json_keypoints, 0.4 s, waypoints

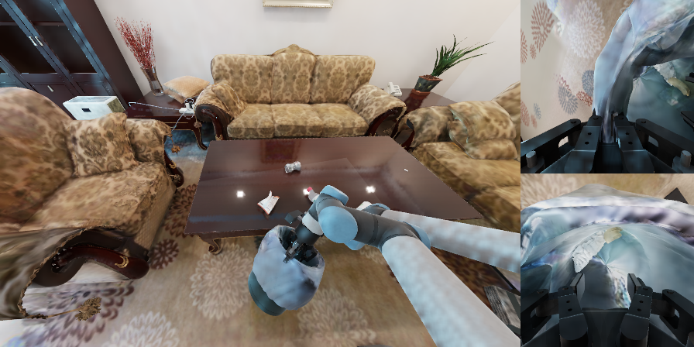R 403 244 552, -41 48 -77, -76 -65 0, 50. L 359 294 677, -41 48 -77, 49 -60 -63, 6. Camera 208 405 1285, 69 -4 -72, -5 -100 1
{"right": {"points": [451.9, 186.0, 645.1, 429.2, 266.3, 552.0, 375.8, 220.8, 552.2]}, "left": {"points": [408.1, 235.6, 769.6, 365.5, 286.0, 668.6, 352.8, 301.3, 684.8]}}

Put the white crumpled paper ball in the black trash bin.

{"right": {"points": [496.8, 135.5, 725.7, 487.5, 227.0, 632.5, 408.0, 159.1, 632.5]}, "left": {"points": [408.0, 235.4, 769.2, 363.9, 287.7, 670.1, 354.1, 299.6, 682.8]}}
